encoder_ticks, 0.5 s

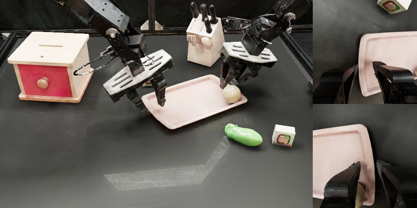R joints -17 -6 59 -19 11 70, 97 -179 15, 17 41 -90, 36 -87 -33, 25. L joints -3 20 19 19 36 -131, 10 8 19, 14 -31 -94, 41 -85 34, 27. Camera -596 29 481, 80 -4 -60, -5 -100 0
1855,1984,2718,1837,2177,2849,25,2009,2280,2259,2260,2458,553,27

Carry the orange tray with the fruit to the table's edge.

1850,1992,2719,1854,2166,2826,0,2010,2289,2254,2259,2454,555,0
